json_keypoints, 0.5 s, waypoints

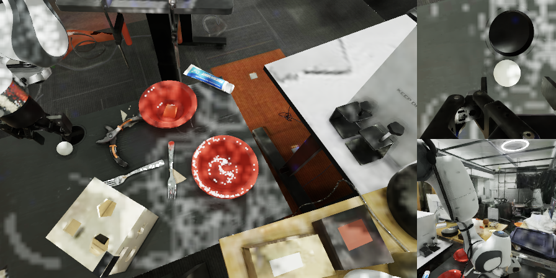R 565 -212 72, 2 -1 -100, -15 99 -1, 66. Camera 834 207 624, -45 0 -89, -2 100 0
{"arm": {"points": [563.2, -210.9, 192.1, 571.7, -254.8, 72.7, 558.5, -169.4, 71.6]}}

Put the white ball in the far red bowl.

{"arm": {"points": [570.3, -210.4, 137.6, 577.2, -253.1, 17.6, 562.7, -168.0, 17.6]}}
